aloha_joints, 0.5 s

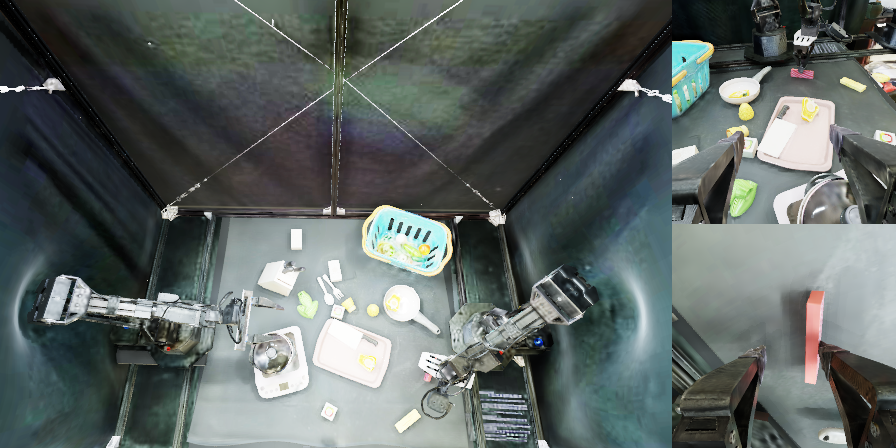R joints 34 -16 60 0 46 -31, -101 -318 30, 1 -1 -100, 40 92 -1, 40. L joints 1 -37 72 7 -24 -3, 0 145 211, -4 -98 -19, -100 5 -3, 68. Camera -198 13 1262, 43 -2 -90, 1 -100 2
[0.025, -0.653, 1.248, 0.114, -0.427, -0.046, 1.00, 0.598, -0.282, 1.045, -0.007, 0.809, -0.543, 0.59]

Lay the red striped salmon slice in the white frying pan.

[0.025, -0.653, 1.248, 0.114, -0.427, -0.046, 1.00, 0.606, -0.290, 1.055, 0.001, 0.805, -0.536, 0.59]
